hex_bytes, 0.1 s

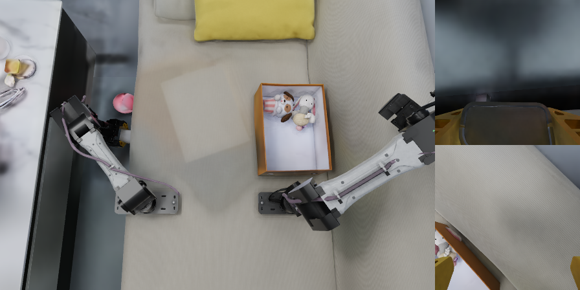R 464 726 229, 37 84 40, 73 0 -68, 94. L -407 1341 356, 49 87 -5, 13 -2 99, 55. Camera 1478, 0 97 23, 100 0 0

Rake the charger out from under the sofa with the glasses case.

80080080080080080000082D7E88B47EB8247F2D82
